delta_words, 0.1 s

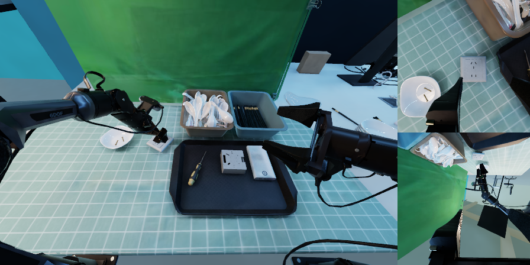R 171 215 217, -81 17 56, -54 14 -83, 99. L -161 415 383, 23 91 36, 85 0 -53, 99. Camera 521, 2 73 68, 100 -2 0

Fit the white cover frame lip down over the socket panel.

R right 0 tipaway 0 open 1 L left 4 up 4 near 1 ccw 1 open 1
